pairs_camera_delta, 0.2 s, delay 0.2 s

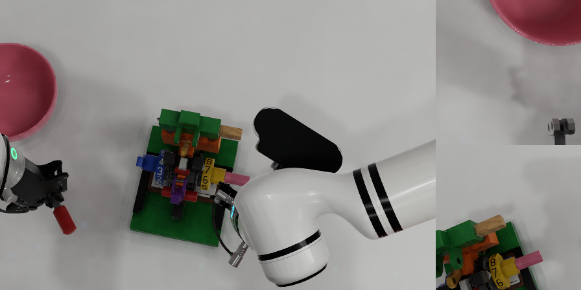R 30 77 929, -8 1 100, 85 53 6, 32. L -220 70 967, 20 32 93, 85 -53 -1, 10. Camera 1035, 0 -30 -95

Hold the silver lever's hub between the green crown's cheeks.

R: position x=-10 y=-9 z=-17 rotation rx=+0.6 ry=-11.2 rz=-5.8 grip=+1 | L: position x=+34 y=-18 z=-22 rotation rx=-1.5 ry=+8.7 rz=-9.7 grip=-10
